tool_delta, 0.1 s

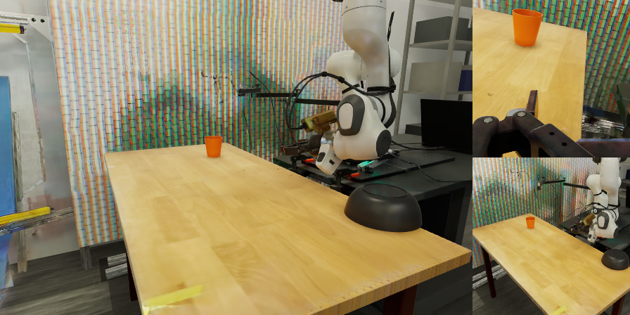R 188 221 1056, -56 18 81, 79 -16 59, 81. Camera 319, 0 24 97, 100 0 0

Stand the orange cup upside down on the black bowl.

R526461587491490508506
